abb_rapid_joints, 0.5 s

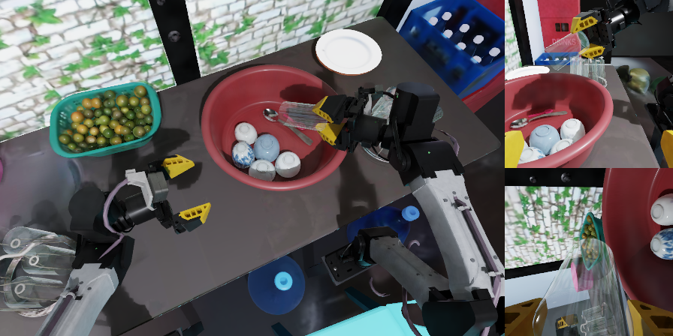R joints -18 54 52 -28 -47 67, 299 -278 293, 79 52 -34, -29 -19 -94, 54. L joints -24 82 46 36 66 0, 268 27 282, 1 -100 -2, -100 -1 2, 94. Camera 41 4 808, 37 -17 -91, -41 -91 0
T_ROB_R: MoveAbsJ [-18.1,54.0,51.9,-28.4,-46.7,66.5], vmax, fine, tool0;
T_ROB_R: g_MoveTo 53.7;
T_ROB_L: MoveAbsJ [-23.6,82.4,45.6,35.5,66.2,-0.2], vmax, fine, tool0;
T_ROB_L: g_MoveTo 94.0;

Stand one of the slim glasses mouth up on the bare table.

T_ROB_R: MoveAbsJ [9.9,68.1,39.2,23.9,-68.2,100.6], vmax, fine, tool0;
T_ROB_R: g_MoveTo 42.7;
T_ROB_L: MoveAbsJ [-23.7,82.4,45.9,35.5,66.3,-0.3], vmax, fine, tool0;
